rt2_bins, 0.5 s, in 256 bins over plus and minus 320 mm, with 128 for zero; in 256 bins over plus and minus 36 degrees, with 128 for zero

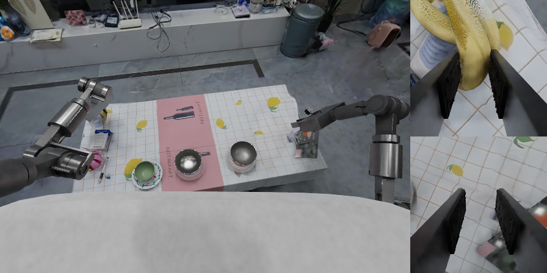R 560 -405 165, 38 32 -87, 54 -84 -7, 27. L 683 537 67, 28 27 -92, 84 -54 9, 23. Base. Camera 64 -1 883, 51 0 -86, 1 -100 0

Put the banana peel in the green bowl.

0 128 128 128 128 128 128 180 127 128 139 128 128 128 255 128 128 128
